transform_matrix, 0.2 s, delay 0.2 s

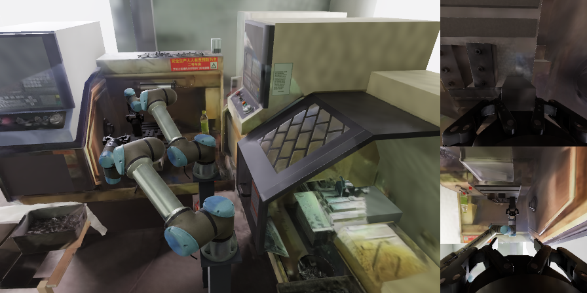R -507 499 515, 1 100 0, -100 1 0, 88. L -490 1048 348, 0 29 -96, -100 0 1, 64. Camera -108 -1063 1223, 13 88 -47, 99 -14 0
right matrix: -0.003 -1.000 0.007 -0.507 0.004 0.007 1.000 0.499 -1.000 0.003 0.004 0.515; gripper: 0.088
left matrix: -0.003 -1.000 -0.004 -0.490 -0.958 0.001 0.288 1.048 -0.288 0.005 -0.958 0.348; gripper: 0.064

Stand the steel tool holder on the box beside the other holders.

right matrix: -0.003 -1.000 0.007 -0.507 0.005 0.007 1.000 0.499 -1.000 0.003 0.005 0.515
left matrix: 0.002 -1.000 -0.001 -0.491 -0.943 -0.002 0.332 1.023 -0.332 0.000 -0.943 0.345; gripper: 0.024
